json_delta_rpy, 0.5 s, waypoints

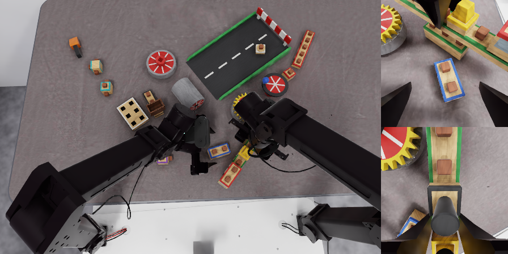R 227 -151 69, 1 0 -100, -65 -76 -1, 31. L 230 -40 53, -2 -72 -69, -100 2 0, 91. Camera 76 32 765, 30 -1 -95, -5 -100 0

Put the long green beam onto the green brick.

{"right": {"position": {"x": -3.4, "y": 1.5, "z": -6.8}, "rotation": {"roll": -0.4, "pitch": 0.2, "yaw": -0.5}, "grip": 0.00}, "left": {"position": {"x": -0.4, "y": 0.2, "z": -0.4}, "rotation": {"roll": 0.2, "pitch": 0.2, "yaw": 0.0}, "grip": 1.00}}
